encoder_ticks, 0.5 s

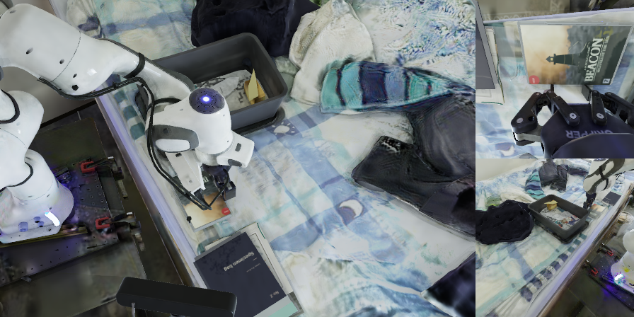R joints -38 -3 12 -141 -3 143 -29, 437 -223 54, 1 -9 -100, -6 99 -9, 60. Camera 252 -745 1173, 20 45 -87, 92 -40 0
1619,2015,2184,443,2019,3678,1721,60

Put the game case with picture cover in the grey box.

1599,1941,2172,475,2113,3557,1719,60
